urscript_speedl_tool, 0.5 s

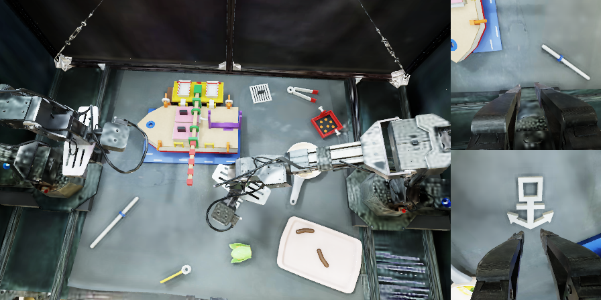R 46 838 189, 1 100 0, -87 1 50, 18. L -282 664 234, 17 99 -1, -6 0 -100, 15. Camera 899, 0 94 35, 100 0 0

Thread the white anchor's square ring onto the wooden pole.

speedl(in_tool([0.000, 0.000, 0.047, 0.01, 0.00, 0.00]), a=5) # right
rq_move(182) # right
speedl(in_tool([0.000, 0.000, 0.000, 0.00, 0.00, 0.00]), a=5) # left
rq_move(192) # left
